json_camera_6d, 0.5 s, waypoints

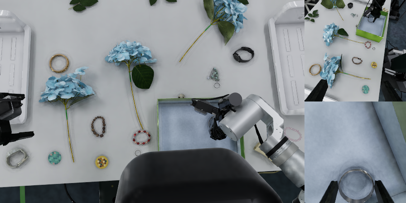R 222 74 1031, -10 13 99, 44 -88 16, 60. L -313 35 737, 67 -5 74, 33 91 -24, 88. Camera 1055, 0 -18 -98
{"right": {"position": [0.222, 0.074, 1.031], "rotation": [-0.893, -0.448, -0.028, 0.439, -0.884, 0.162], "gripper": 0.060}, "left": {"position": [-0.313, 0.035, 0.737], "rotation": [0.664, -0.407, -0.627, 0.330, 0.912, -0.243], "gripper": 0.088}}

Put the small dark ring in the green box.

{"right": {"position": [0.223, 0.065, 0.983], "rotation": [-0.891, -0.453, -0.024, 0.443, -0.881, 0.168], "gripper": 0.068}, "left": {"position": [-0.313, 0.035, 0.737], "rotation": [0.664, -0.407, -0.627, 0.330, 0.912, -0.243], "gripper": 0.088}}
